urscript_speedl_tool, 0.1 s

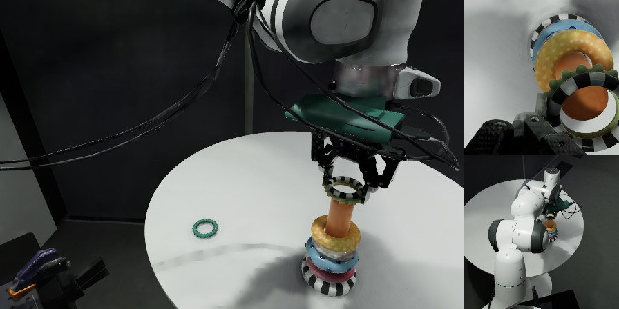R 185 291 396, 0 100 1, -70 0 71, 62. Camera 500, -1 48 88, 100 3 0

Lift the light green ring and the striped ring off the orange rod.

speedl(in_tool([0.024, 0.063, -0.111, 0.00, 0.00, 0.00]), a=5)
rq_move(132)
